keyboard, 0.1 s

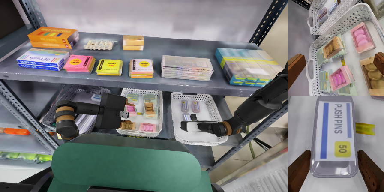R 278 668 426, -3 81 59, 100 0 5, 44. L -45 530 392, 73 59 36, -21 68 -70, 70. Camera 697, 3 72 69, 100 -4 0

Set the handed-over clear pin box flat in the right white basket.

R> f1 z16
